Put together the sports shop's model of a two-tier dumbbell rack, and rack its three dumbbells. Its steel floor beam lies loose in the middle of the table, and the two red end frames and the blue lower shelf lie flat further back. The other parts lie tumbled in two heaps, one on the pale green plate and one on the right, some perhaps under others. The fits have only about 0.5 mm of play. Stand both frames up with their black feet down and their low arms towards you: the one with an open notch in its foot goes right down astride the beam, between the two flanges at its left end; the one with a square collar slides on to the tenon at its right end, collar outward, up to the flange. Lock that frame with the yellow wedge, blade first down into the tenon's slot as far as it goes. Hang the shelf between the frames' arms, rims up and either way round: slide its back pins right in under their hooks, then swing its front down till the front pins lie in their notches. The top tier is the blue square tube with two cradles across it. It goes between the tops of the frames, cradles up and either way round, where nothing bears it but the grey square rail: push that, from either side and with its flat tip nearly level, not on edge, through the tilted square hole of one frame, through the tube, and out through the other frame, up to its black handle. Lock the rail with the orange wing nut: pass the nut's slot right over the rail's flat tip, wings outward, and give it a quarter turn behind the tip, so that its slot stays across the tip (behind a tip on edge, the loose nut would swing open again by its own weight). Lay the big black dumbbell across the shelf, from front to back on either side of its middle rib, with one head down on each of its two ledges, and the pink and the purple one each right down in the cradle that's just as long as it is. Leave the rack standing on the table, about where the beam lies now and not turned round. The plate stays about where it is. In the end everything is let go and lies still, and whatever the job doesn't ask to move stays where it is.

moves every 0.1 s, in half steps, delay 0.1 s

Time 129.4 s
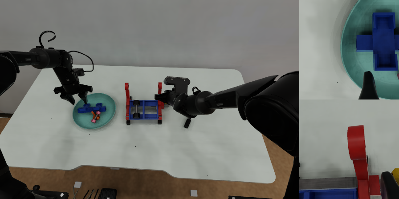C556 R522640353490568572599513502016 L426645349495599491600506506047

R497506522523506481490
R499500520517504487490
R501496516514504491490
R503494514510502495490
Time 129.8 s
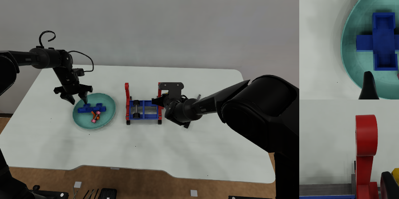C556 R522644354498563578600503501016 L426645349495599491600506506047

R503494512508502498490
R503496510508502500490
R501496510508502500490
R501492510508502500490
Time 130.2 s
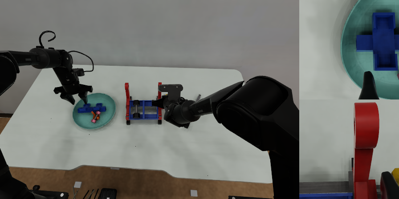C556 R522647354499563578600500501016 L426645349495599491600506506047

R499488510508500502490
R499482512508500502490
R499482512510502501490
R501482512508502500490
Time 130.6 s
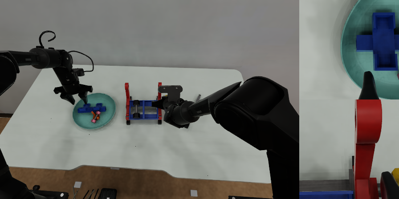C556 R522648354499563578600500501016 L426645349495599491600506506047

R501482512508502500490
R501484510506500502490
R500486508
R500490506
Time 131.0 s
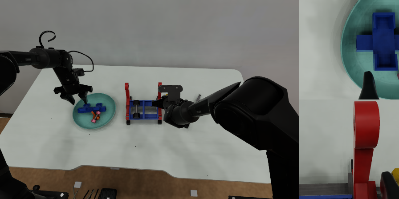C556 R522647355500561579600500501016 L426645349495599491600506506047

R500492504
R500494502
R500494502
R500494502
R500496502
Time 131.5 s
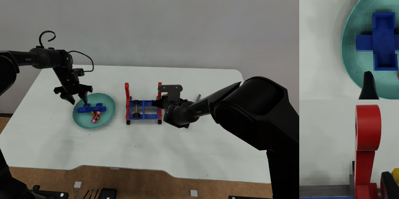C556 R522646355499561580600501501016 L426645349495599491600506506047

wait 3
R500502502502502500490
R500504502504502500490
R498508502
R496514498
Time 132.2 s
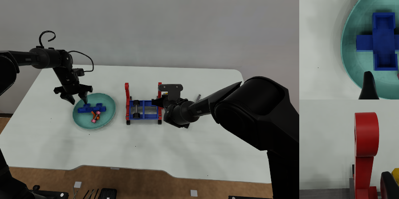C556 R522645356499559581600501500016 L426645349495599491600506506047

R496520494
R496522492
R494522492
R494524492496502498490
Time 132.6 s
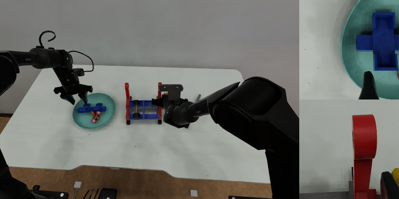C556 R522646356500558581600502499016 L426645349495599491600506506047

R494522492496500498490
R494522492
R500522494496500496490
R502522496494500496490
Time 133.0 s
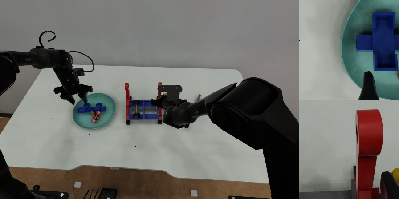C556 R522647356500558581600502499016 L426645349495599491600506506047

R502520498494500496490
R502520498
R500520498
R502522498
